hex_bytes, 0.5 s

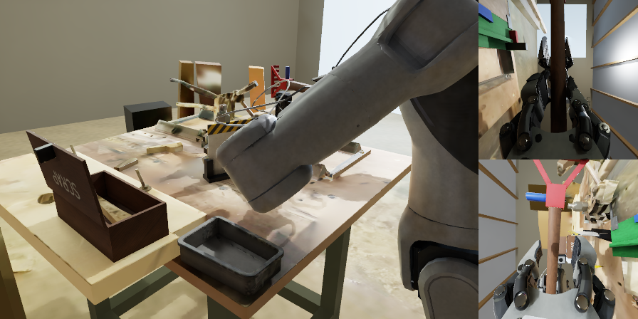R 231 201 1099, -100 2 4, 3 100 6, 51. L 232 192 980, 23 -1 97, -2 -100 0, 26. Camera 427, 0 37 93, 100 0 0

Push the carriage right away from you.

87E9206FE6128CE45A925800800800800800800FFF
